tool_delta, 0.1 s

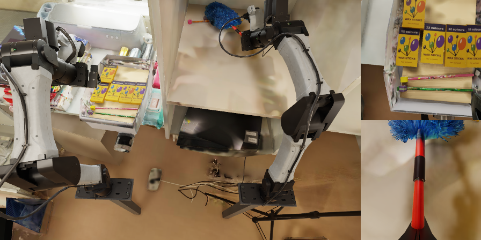R 253 540 664, -24 69 68, 94 1 33, 0. L -305 518 444, 4 87 50, 100 -1 -5, 98. Camera 825, 1 87 50, 100 -2 0

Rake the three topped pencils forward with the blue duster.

R457484468495484505500 L500500500
